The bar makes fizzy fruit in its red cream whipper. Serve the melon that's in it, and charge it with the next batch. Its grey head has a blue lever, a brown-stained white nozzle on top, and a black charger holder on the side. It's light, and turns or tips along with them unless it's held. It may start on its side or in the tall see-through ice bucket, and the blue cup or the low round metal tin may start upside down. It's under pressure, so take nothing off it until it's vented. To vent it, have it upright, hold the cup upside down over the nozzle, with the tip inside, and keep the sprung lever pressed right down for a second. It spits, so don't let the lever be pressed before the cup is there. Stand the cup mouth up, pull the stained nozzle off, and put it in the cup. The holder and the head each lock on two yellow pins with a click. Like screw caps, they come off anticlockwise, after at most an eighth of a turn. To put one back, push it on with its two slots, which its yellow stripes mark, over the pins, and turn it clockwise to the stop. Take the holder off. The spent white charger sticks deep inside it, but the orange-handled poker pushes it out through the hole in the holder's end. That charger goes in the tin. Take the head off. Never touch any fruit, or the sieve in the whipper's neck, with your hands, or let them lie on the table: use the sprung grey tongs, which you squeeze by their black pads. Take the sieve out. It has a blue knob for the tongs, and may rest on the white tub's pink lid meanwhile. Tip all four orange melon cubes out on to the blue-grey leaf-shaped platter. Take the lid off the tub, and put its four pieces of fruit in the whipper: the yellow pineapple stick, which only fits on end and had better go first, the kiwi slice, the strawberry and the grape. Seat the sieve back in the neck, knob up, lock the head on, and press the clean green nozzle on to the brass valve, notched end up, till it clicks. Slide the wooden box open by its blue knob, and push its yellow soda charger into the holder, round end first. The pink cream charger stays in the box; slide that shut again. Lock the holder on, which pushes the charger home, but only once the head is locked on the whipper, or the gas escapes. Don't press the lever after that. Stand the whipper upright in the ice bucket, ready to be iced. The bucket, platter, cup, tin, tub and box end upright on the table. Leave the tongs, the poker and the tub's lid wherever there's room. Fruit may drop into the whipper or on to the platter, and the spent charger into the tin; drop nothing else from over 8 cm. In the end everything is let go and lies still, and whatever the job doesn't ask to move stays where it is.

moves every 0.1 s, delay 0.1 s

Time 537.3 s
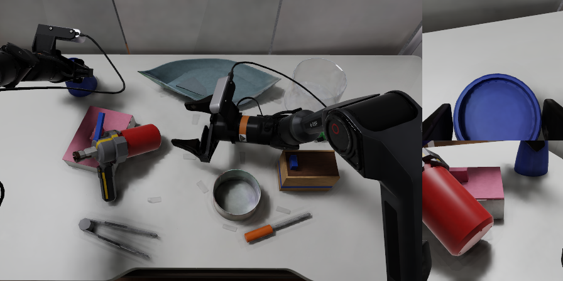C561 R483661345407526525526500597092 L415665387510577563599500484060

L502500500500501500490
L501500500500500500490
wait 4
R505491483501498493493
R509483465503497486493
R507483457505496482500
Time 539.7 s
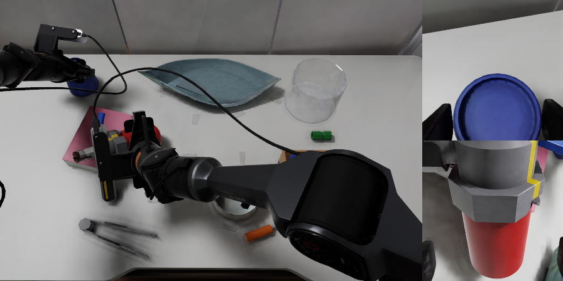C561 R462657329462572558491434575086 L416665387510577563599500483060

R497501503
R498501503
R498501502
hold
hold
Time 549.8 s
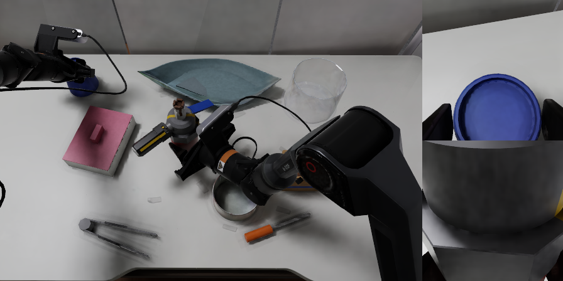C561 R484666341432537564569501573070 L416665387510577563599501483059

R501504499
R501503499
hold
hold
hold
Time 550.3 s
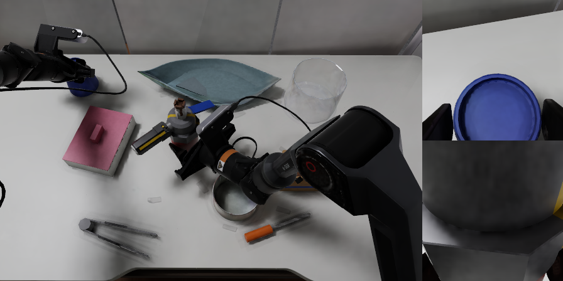C561 R484667341433538563569501572067 L416665387510577563599501483059

hold
hold
R500500500500500500524 L500488499
R500500500500500500524 L501477498
R507495493500500500513 L511459491500502500490
R515491486 L521445485500504500490
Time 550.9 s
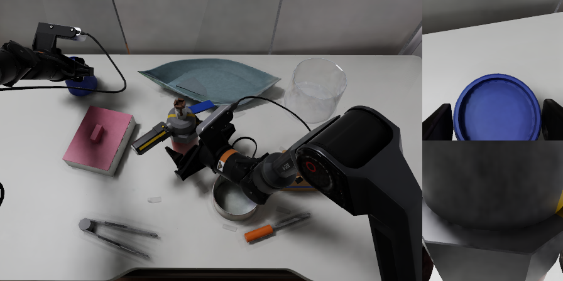C561 R485668341433539563569501573090 L416660386510577562599501483059

R523483479 L533436477500505499490
R526474476 L539436470499506499490
R534467474499502503460 L542437466498506499490
R541464471497503504460 L542438464498506499490
R550465465494505505460 L541438464498506500490
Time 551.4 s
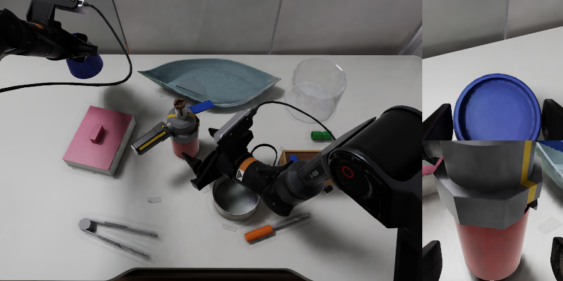C561 R497659332434541563570503571057 L431633377515576563597501475059

R555468459492505506460 L540437465498506500490
R546477461492504505460 L539435467498505500490
R535486466492503503473 L538432468499505500490
R509496480492497496492 L538448468499505500490
R489503492491492490500 L538463467499505500490
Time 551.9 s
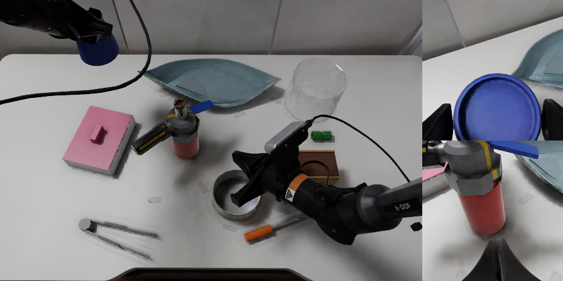C561 R513649319435543562573514567000 L448608365521577560594501467059

R480504505492489482500 L545488463499506499490
R478499514493489477500 L552504460499507499490
R489488525498495472500 L557514457499508500490
R501480533502501470500 L559517457500508500490
R515480546502507471500 L556515460501508499490
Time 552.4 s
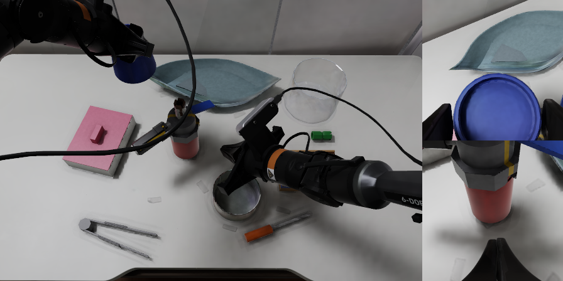C561 R507648326447567552568497573000 L471609348527579555590500456059

R524483555500512473500 L552513463501507499490
R525494552493510477500 L536515476501505499490
R522506545485509481500 L521518487
R509512530478500489500 L508525496
R495512518473493496500 L503531500
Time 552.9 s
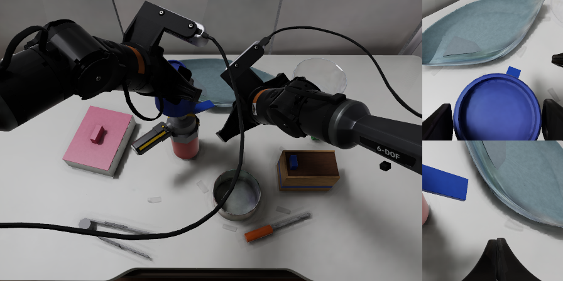C561 R515644348477583550573480566000 L485616338532578554587499450059

R474502506473481507500 L501531501
R458492499475473515500 L501528501
R450480495482468523500 L501518501
R448472493487467527500 L501509501
R465479493493477520500 L501503501
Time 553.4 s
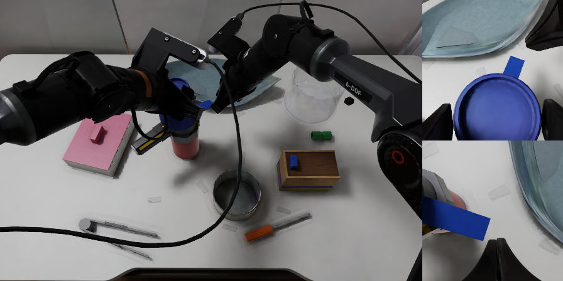C561 R502641351451586512547514587000 L485625338531578554587500450059

R480487494496487511500
R491496495498495505500
R495498497499498502500
R496498498 L500502500
R497499498
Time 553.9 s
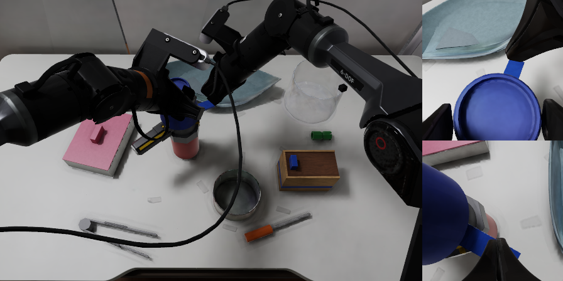C561 R498638350443582505537520591000 L485625338532578554587500450059

R497499498
R497499499
hold
hold
hold
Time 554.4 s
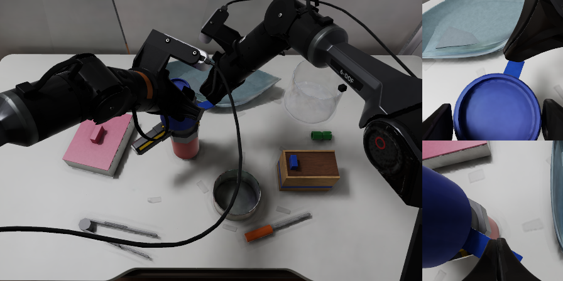C561 R497638350442581504536521591000 L485626338532578554587500450059

R501507500
R502515501
R502523500
R502529500
R502527500
R500523500
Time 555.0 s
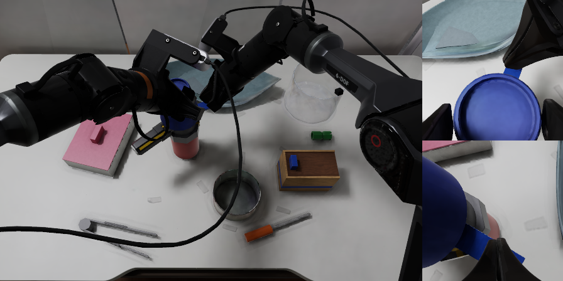C561 R497645349442581503535522591000 L485626338532578554587500450059

R499519499
R498517498
R498516496
R498517495
R498515495
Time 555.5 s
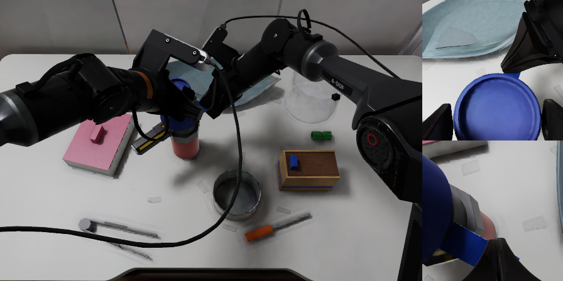C561 R497649350441581505536521591000 L485626338532578554587500450059

R498512495
R499510495
R499509494
R499509494
R499509494
R499507495
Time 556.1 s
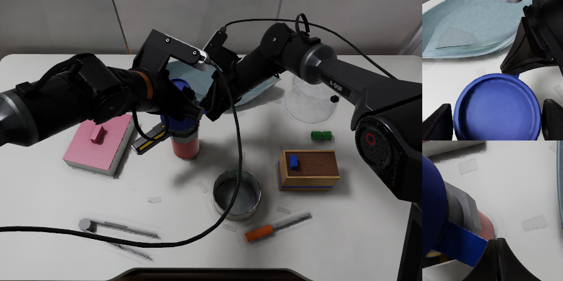C561 R496651349441581506537520591000 L485626338532578554587500450059

R499505496
R499503497
R500502498
R500502498
R500502498
R500501498
R500501498
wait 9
R502493501
R503486502
R505477503 L499491500
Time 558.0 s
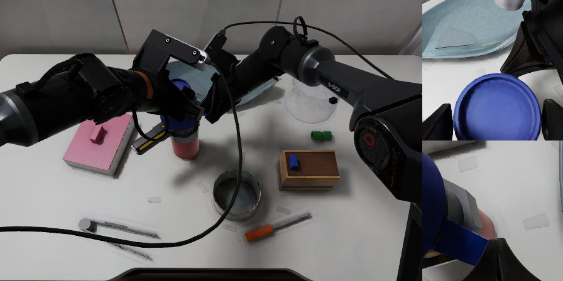C561 R496652349442581505537521591000 L485626338532578554587500450059

R506467505 L499482500
R506461507501500501540 L499471500
R507458507502500501540 L499462499
R525466503507495501540 L492457493498496496490
R543474499512490500540 L484456486495492493490
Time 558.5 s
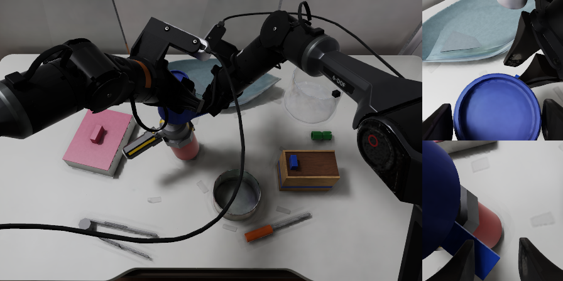C561 R497644347443582499533523592044 L485618339531578554587500451059

R556480496516486500540 L472459473489485488490
R560482495517485500540 L462461465484479484490
R539482498508495506524 L462471466479473479490
R518480503499506511510 L466483469475470476490
R501476510485519520500 L475496478472466473490
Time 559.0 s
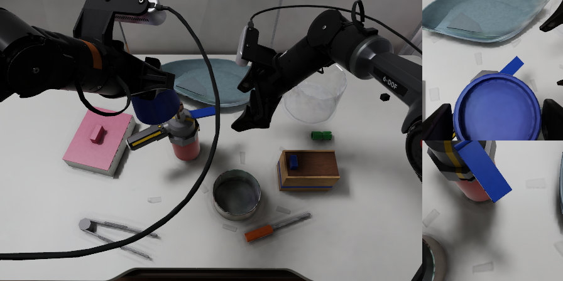C561 R515642343441581499519514597099 L473603328534580549594473479059

R494472513476527526500 L480502484470464471490
R494469518471531530500 L485501489469463470490
R496468523470531530500 L488499490469463469490
R490464518469530525500 L490495491470463469490
R484460511467530521500 L492492492470463469490
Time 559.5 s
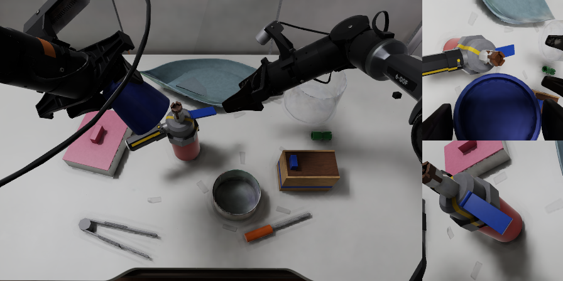C561 R511634346417556500539558571099 L467604325545581537570442542059

R476454504461530518500 L493488493469464468490
R470448499458530517500 L494485494469465467490
R468443497456529517500 L496485496472469469490
R470442496455529517500 L498485497475473472490
R473444494453527517500 L506495511479478475490
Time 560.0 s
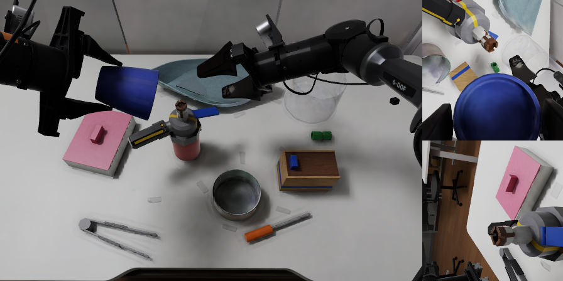C561 R498620343408540504540591506099 L464600325560573533514450585059

R475445493452525518500 L513504523481481477490
R479448493455522517500 L516514534483481478490
R482451494459519516500 L516520541483480479490
R491463499475513511500 L510513529489486485490
R498473504489508507500 L504505516494492491490
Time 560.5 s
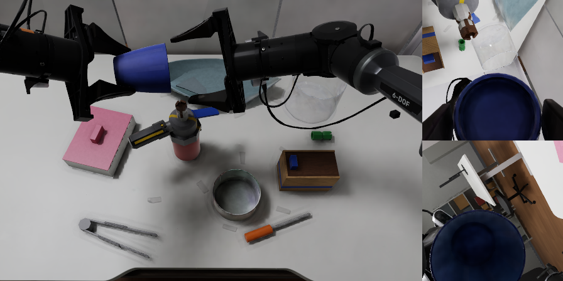C561 R488606337404527508518579442099 L470606337570563534480471594059

R503481507499505504500 L500498505498497496490
R505483507502504503500 L500496501
R505483507503504503500 L499497501
R505483507503504502500 L499497501
R504485506503503502500 L500497500
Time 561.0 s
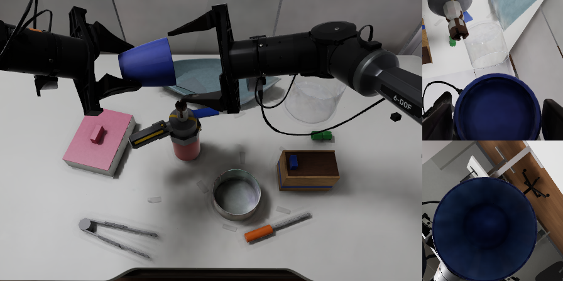C561 R487604338404525510515578439099 L470606338570562535477473593059

R503490505 L500498500
R502493504
R502496503
R501497502
hold
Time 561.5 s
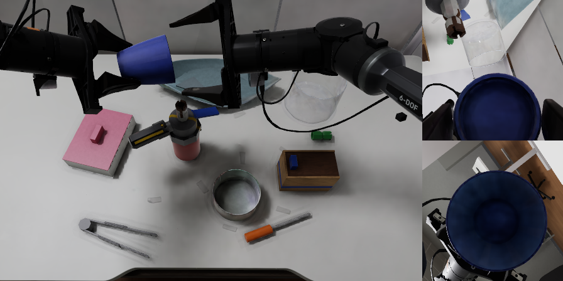C561 R488602339404524512513579440099 L469606338570561536476474593059

hold
hold
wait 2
R492504502
R483507503
R475510505
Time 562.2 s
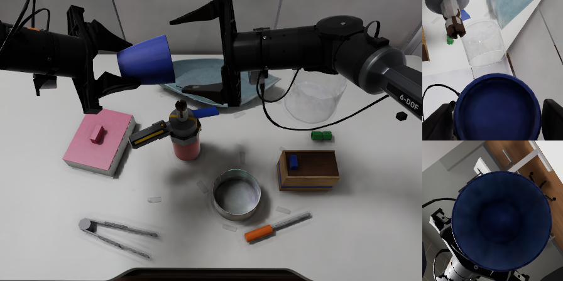C561 R487601340404524513512580441099 L469606338570561536476474593059

R468515505499498500500
R472515504
R478513502
R486510500
R492507499
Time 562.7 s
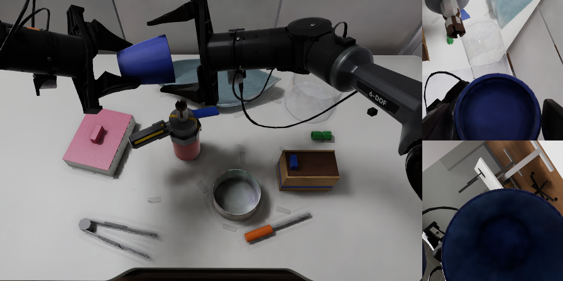C561 R478604342404524512512580441099 L469606338571561536476473593059

R495506499
R496506499
R496507499499499499467
R496507499499499499467
R496506498499499499480
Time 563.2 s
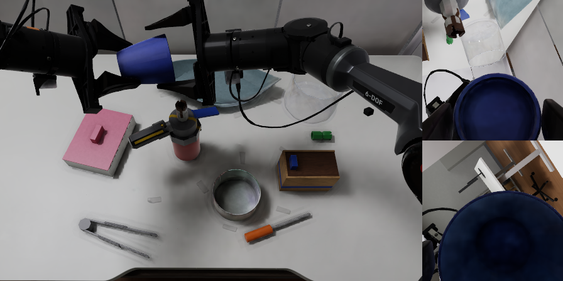C561 R477605342404524512512579440076 L469605339570561537475473593059

R498503499500499500491 L502501498
R498503499500499500491 L502501498
R498502499500500500491 L502501498
R498502499 L502501498
R499502499 L502501498
R499501499 L502501498
R499501498 L502501498
R499501498 L502501498
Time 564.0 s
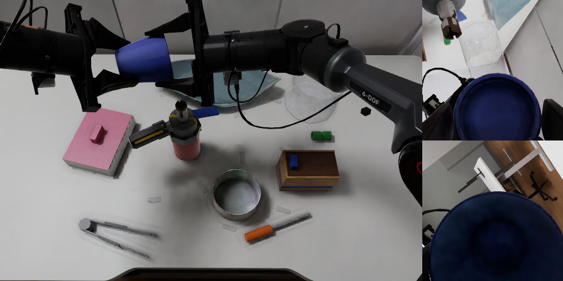C561 R477605342404524512512579440075 L469605339570561537475473593059

R499501499 L502500498
L502500498
L502500498
L502500498500501500529
L502500498500501500529
L500500499500500500520
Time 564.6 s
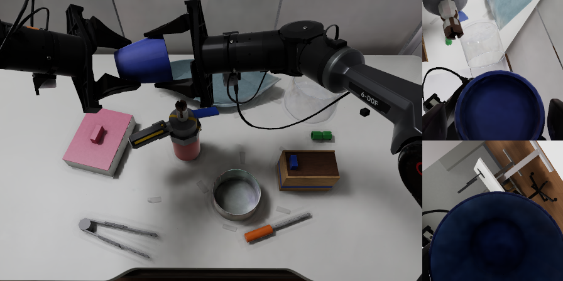C561 R476606341404524511513580441075 L470606338571561535477473594085

R504500502 L495500503
R505500503 L494500504
R504500502 L494499504
R504499502 L495499503
R503499501 L489493499
R502499500 L483487494
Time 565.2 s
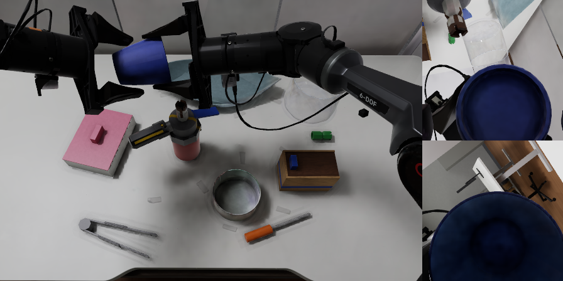C561 R477606341404524512513580441075 L469605338571561536476474593087

R519497497503498491490 L479482490
R537494494506496483490 L476480487
R558490493510495473490 L484487491503505503460
R570485493513494468490 L492493495507510506460
R568485492514494468490 L503504498517522512472
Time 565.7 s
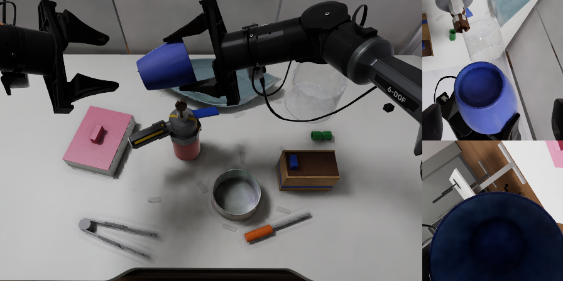C561 R492605340411545509534578447075 L462600334571561535478472593054

R564488492513495469490 L509512500525532518492
R538505483513494474490 L514519501531540522500
R515519475514493478490 L517521501533543524500
R494536463517489479490 L518521501534545525500
R483548457519486478490 L517521502534545525500
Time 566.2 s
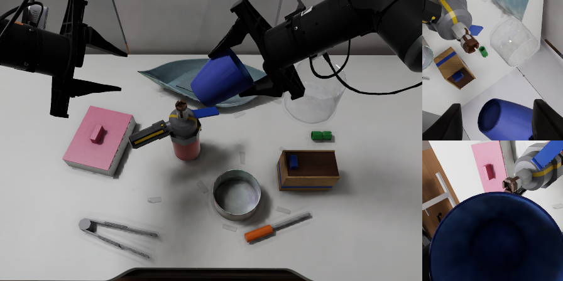C561 R506609330431572509565567464075 L467605334569568525533441574046

R479553454522485477490 L517522502535545525500
R479552455523485477490 L517522503535545525500
R479550456524485478490 L517522503535545525500
R478548457524486479490 L516521507536544524500
R476548456523485480490 L516520509537543524500
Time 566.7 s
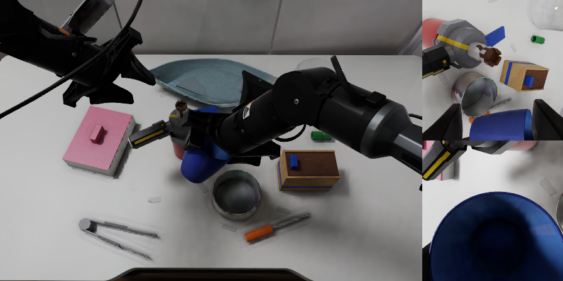C561 R498633307456588515589545497075 L473615332557580517580441508046

R475547455523485481490 L517519510537543524500
R473549455522484481490 L518519510537544524500
R473551453521484480490 L518520509537544524500
R475548458519485483490 L516519509534540522500
R478545463517487485490 L514519507530537520500
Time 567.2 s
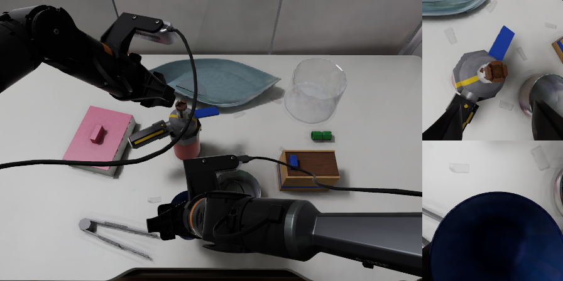C561 R489655287478592532596513526075 L480622334544586526576480438046

R486536478511492491490 L510513506520524514500
R492528490507495495490 L506508505511513508500
R493516498504498499490 L503504505505504503500
R494511499502498501490 L502503504503502501500
R494507498501497502490 L503503504503502501500
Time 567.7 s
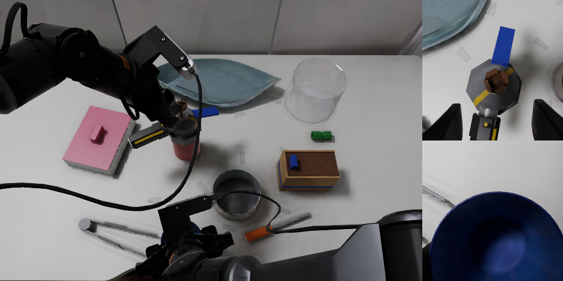C561 R487665282485590541595501531075 L481625334540586531563498422046

R495506497500497501490 L503503503
R497506497500497500490 L502502502
R498505497500497500490 L501501501
R497505497500497500490
R498505497500497500490
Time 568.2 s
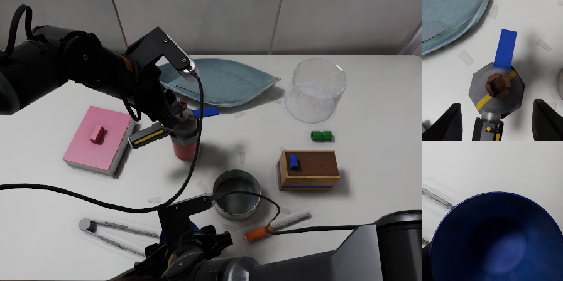C561 R486665282484590541595502532075 L482626335540586532562500421046

R498505497
R499505497
R500505497
R500505497
R500505497
